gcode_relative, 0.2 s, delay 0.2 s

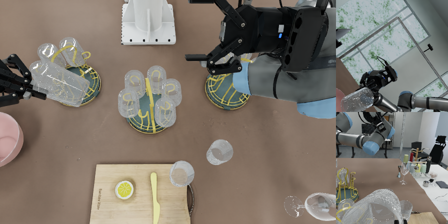R 589 -248 387, 22 90 -38, 98 -21 7, 7. L 565 52 542, -1 -100 -1, -57 0 82, 88. Camera 834 -16 815, -40 9 -91, 7 100 7

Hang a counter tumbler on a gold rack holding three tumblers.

T1 G91 G1 X-1.9 Y47.4 Z34.7 A6.1 B0.6 C4.3 S0.3
